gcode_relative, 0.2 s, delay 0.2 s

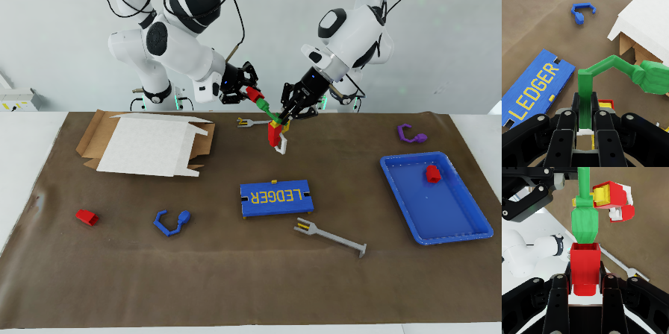R 341 -11 276, -32 64 -70, 32 -63 -71, 32. L 431 75 255, 29 -60 -74, -82 -55 12, 14. Camera 1041 -46 876, -58 3 -82, 2 100 2

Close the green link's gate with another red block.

T1 G91 G1 X-0.4 Y-0.4 Z0.1 A0.0 B-0.1 C0.3 S0.0
T2 G91 G1 X0.0 Y0.0 Z0.0 A0.0 B0.0 C0.0 S0.2
